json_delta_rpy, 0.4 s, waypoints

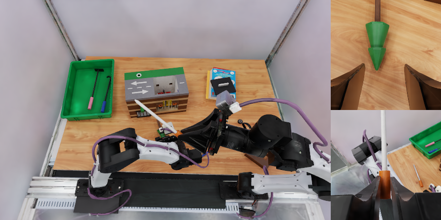R 61 -24 454, 27 96 0, 92 -26 -29, 16. L 208 16 50, 84 25 -47, 33 -94 9, 56. Camera -164 19 960, 51 1 -86, 2 -100 0

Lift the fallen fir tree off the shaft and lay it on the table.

{"right": {"rotation": {"roll": -0.1, "pitch": 0.0, "yaw": 0.0}, "grip": 0.00}, "left": {"position": {"x": -17.0, "y": 16.5, "z": 35.1}, "rotation": {"roll": 17.9, "pitch": 11.7, "yaw": -6.8}, "grip": 0.63}}
